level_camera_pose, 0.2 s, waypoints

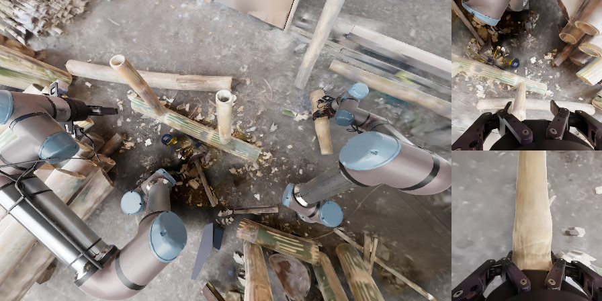R 599 926 452, 0 100 4, -100 0 -2, 79. L -508 563 320, 5 88 47, -100 2 6, 88. Camera 969, -2 97 25, 100 2 0
R650732363500600504400500498079 L373641330505588547400502506088

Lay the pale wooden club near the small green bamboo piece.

R650733363500600504400500498038
